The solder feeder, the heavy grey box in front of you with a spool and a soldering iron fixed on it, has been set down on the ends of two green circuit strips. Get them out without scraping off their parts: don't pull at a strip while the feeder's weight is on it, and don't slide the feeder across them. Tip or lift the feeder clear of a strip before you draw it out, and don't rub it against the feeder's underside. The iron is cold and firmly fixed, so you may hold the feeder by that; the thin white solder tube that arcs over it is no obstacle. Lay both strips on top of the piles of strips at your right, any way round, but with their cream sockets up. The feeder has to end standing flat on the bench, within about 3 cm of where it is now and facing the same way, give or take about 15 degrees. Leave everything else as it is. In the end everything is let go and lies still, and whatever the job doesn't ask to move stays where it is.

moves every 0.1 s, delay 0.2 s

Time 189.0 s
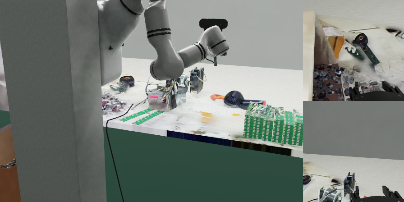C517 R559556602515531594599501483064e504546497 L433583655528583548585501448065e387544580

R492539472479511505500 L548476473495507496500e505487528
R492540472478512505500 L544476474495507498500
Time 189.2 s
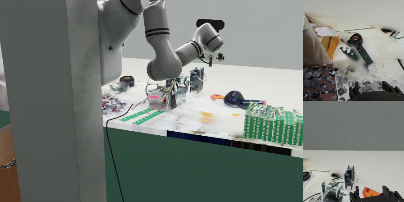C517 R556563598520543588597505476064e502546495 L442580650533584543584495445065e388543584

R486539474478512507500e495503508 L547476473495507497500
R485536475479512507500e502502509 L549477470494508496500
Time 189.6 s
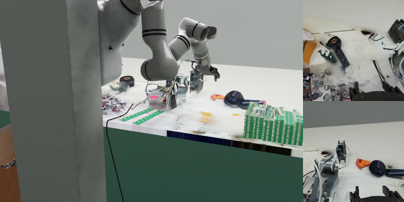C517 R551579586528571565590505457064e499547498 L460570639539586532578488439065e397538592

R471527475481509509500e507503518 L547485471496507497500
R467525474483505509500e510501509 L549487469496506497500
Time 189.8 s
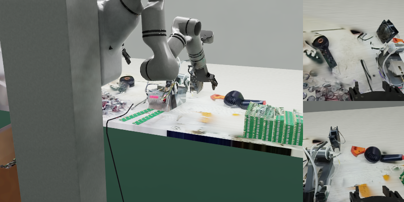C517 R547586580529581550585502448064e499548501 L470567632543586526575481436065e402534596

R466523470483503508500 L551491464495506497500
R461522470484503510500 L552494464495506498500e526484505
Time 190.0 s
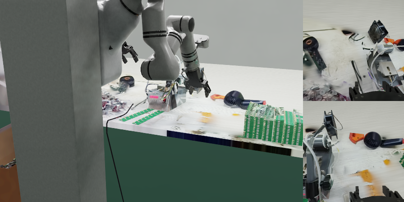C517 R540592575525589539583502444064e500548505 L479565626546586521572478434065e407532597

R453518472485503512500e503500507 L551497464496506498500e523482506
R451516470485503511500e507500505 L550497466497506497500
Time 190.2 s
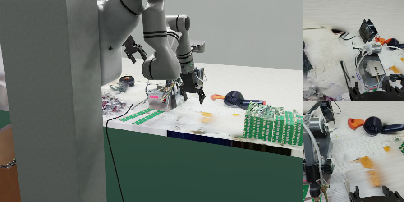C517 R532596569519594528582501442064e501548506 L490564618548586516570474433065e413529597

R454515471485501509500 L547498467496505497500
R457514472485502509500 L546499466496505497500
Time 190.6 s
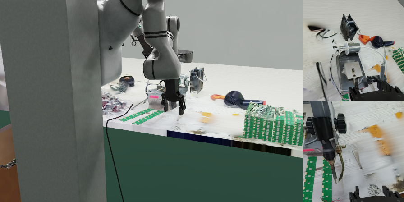C517 R512603557505600506578500438064e501548508 L508564605552585508564468430065e423524596

R491503492496500502500 L511498495
R497501498 L504499500
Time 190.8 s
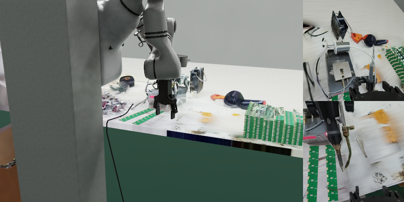C517 R507604554500600501578500438064e502548509 L514564600552585505562466430065e425521596

hold
hold
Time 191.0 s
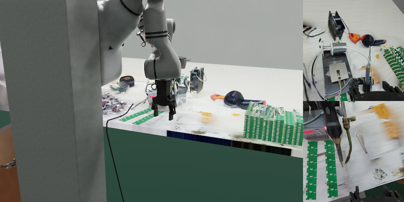C517 R507604554500600500578500438064e502548509 L515563600553585505562466429065e426520597

hold
L508506503504498497482
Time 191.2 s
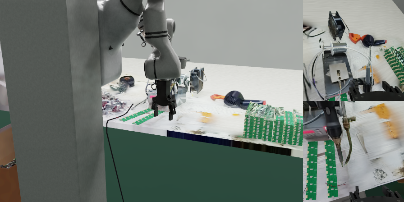C517 R506604554500600500578500438064e502548509 L515563600553585505562466429065e426520597

L517513505507496494482
L517518501504498496481
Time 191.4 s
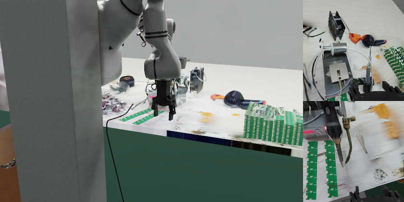C517 R506604554500600500578500438064e502548509 L516564602554584508562467429059e426521596

L515519501501499498490e500496504
L511516502500499500493e500490509
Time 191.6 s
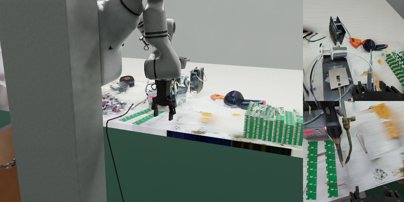C517 R506604554500600500578500438064e502548509 L520567602557581512562467429046e425522595

L508510504
L506504502501500499460
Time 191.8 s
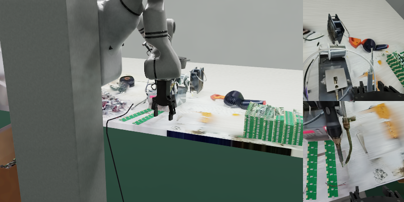C517 R506604554500600500578500438064e502548509 L522572602557582512563467430040e426521596

L503503499500501500461
L501502498500501500474e499492508
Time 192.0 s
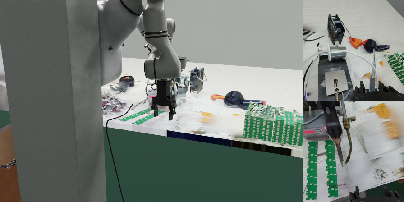C517 R506604554500600500578500438064e502548509 L523573603557581513563467430026e426520596

L499502500500500500488e498492508
L499501501500500500488
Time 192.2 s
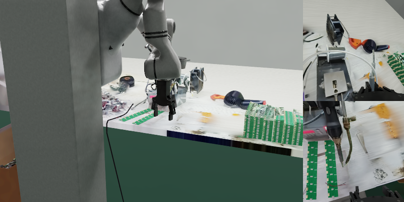C517 R506604554500600500578500438064e502548509 L524573602557581513562467429013e426519597

L499501500500500501488
hold
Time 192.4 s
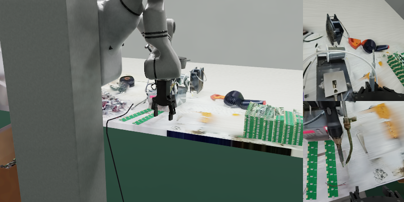C517 R506604554500600500578500438064e502548509 L524573603558581512562467429013e426518598

hold
hold
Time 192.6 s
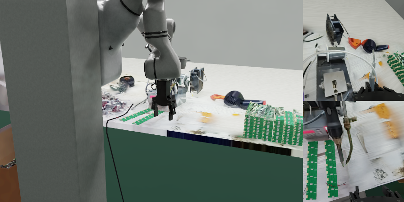C517 R506604554500600500578500438064e502548509 L524573602557581512562467429013e426518598

hold
hold
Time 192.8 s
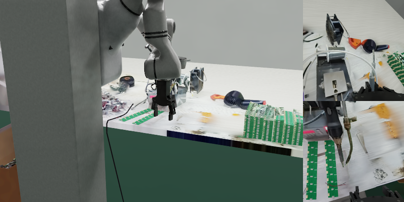C517 R506604554500600500578500438064e502548509 L524573602557581512562467429013e426518598

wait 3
R494501506 L500500501499500501490
R488502511500499500500 L501499502498500501490
R482502518501497499500 L502498505497499502490
R479502520501497499500 L503496507496499502490e506478510
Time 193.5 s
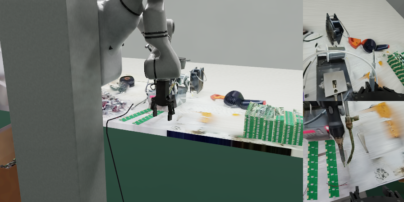C517 R504605556499600500578500437064e502548511 L524573602556582511562467429013e427517598

R477502522500496500500 L504494508496500503490e507474511
R478502522500496500500e512497524 L506492511496500503490
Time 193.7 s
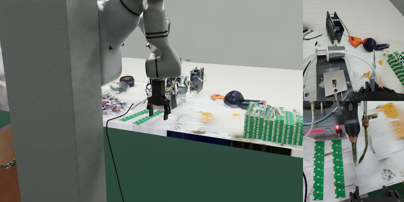C517 R500606560500600500579500438064e503548514 L524573603555583508563465431013e428514600

R481503521501496500500 L507491513497499502490
R487505520501497499500 L507490512497499501490
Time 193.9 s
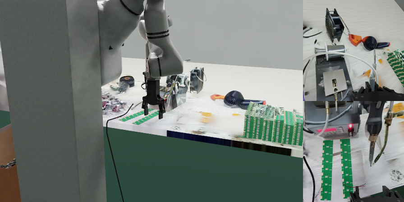C517 R494606564499600500580500440064e504548519 L525572604552585505564465431013e430510601

R489506518e508495520 L507490508498499500490
R490506518500498500500e509495519 L508491506498499500490
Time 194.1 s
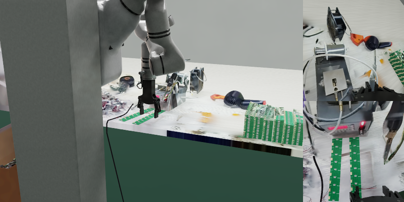C517 R492607568500600500581500441064e506547523 L525572606550587503565465433013e432507600

R496507516500497499494 L507492504e504486502
R497507515501498499494 L506493503e500489505
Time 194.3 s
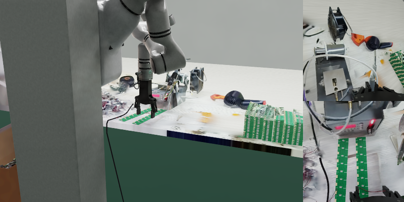C517 R489609571499600500582500442064e507546526 L526572607549587502566465434013e433505600

R498504509 L505492503
R500500504e508497506 L505492503
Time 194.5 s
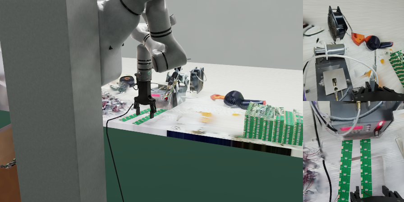C517 R488611574500600500583500443060e507546528 L526572607548588501566465434013e434503600

Re508497504 L505493503
R504500500 L505493502
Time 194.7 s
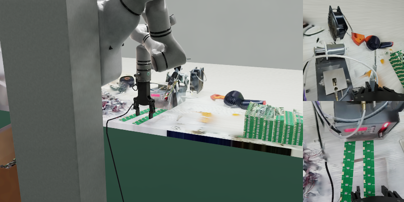C517 R487611575499600500582501443059e508545529 L526571607548588501566465434013e434502600

R502500500 L505494502
R502500500 L505495501
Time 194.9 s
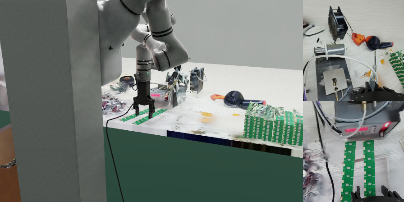C517 R488611575500600500583500444059e509545530 L526571608548588502566465434013e434502600

L504496499
L503497499
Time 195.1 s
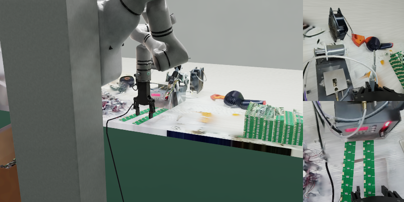C517 R488611575500600501583500444059e509545530 L526571608549587502566465434013e434502600

L502498498
L502498499
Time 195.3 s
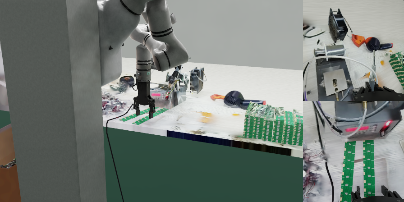C517 R488611575500600501583500444059e509545530 L526570608549587502566465434013e434502600

hold
hold
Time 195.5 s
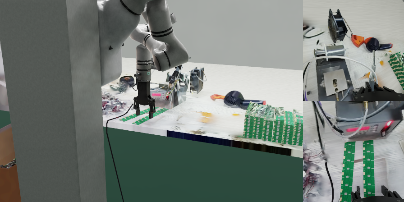C517 R488611575500600501583500444059e509545530 L527570608549587502566464434013e434502600

hold
R500505500500501501484
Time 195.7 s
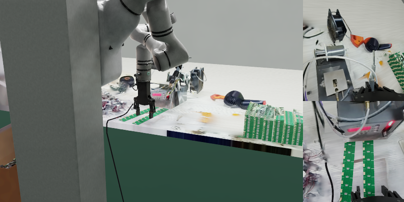C517 R488611575500600501583500444059e509545530 L527570608549587502566464434013e434502600

R500510500500501501484
R501510499499500501490e512496502
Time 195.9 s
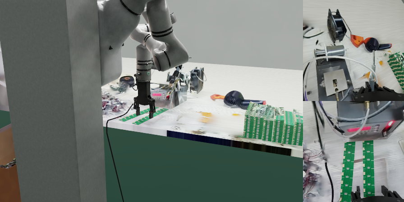C517 R488611576500600501582501443053e509545529 L527570608549587502566464434013e434502600

R501507500e516494505
R503504501
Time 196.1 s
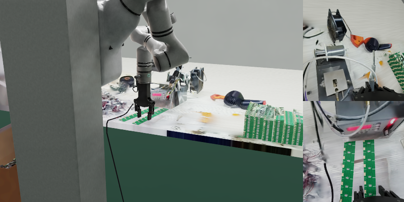C517 R488613575498600500582501443044e511545529 L527570608549587502566464434013e434502600

R501504501
R500503500
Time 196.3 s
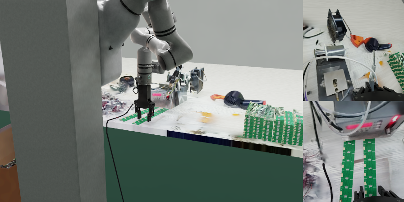C517 R488614575499600500582501443043e513544530 L527570608549587502566464434013e434502600

R500503500e515493507
R500504500e519491509
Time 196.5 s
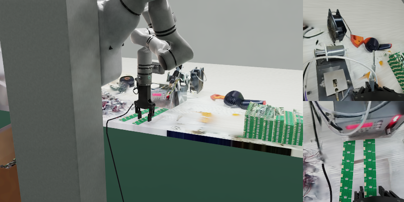C517 R488615575499600500582501443043e514543531 L527570608549587502566464434013e434502600

R500504500
R500504500
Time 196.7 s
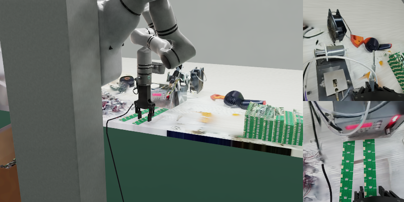C517 R488615575499600500582501443043e517542532 L527570608549587502566464434013e434502600

R500500500
hold
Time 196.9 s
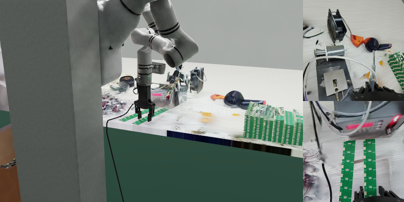C517 R488615575499600500583501444043e518542532 L527570608549587502566464434013e434502600

R500500500
hold
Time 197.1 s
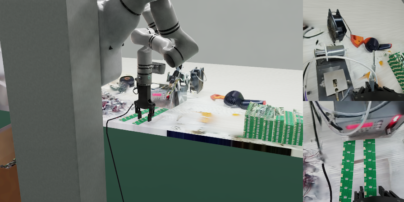C517 R488615575499600500582501443043e518542532 L527570608549587502566464434013e434502600

R500502500
R500504500
R500504500
R500503500e505497503
R500503500e505497503
R500503500
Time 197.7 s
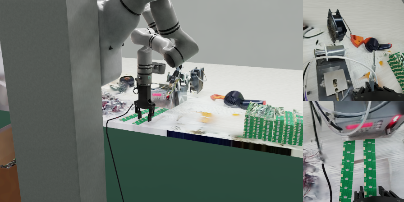C517 R488615575499600500582501443043e519541533 L527570608549587502566464434013e434502600

R500503500
R500503500
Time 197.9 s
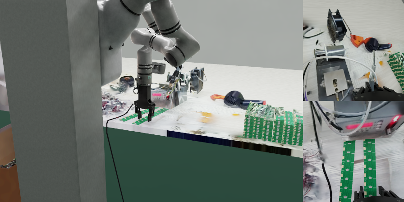C517 R488615575499600500582501443043e519541533 L527570608549587502566464434013e434502600

R500503500
R500503500
R500503500500500500467
R500503500500500500467
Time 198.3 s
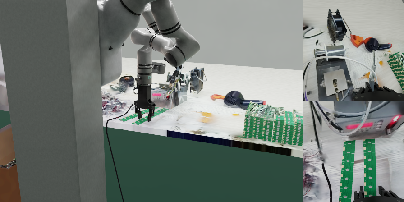C517 R488615575499600500582501443043e520541533 L527570608549587502566464434013e434502600

R499501500500500500479
R500500499500500500481
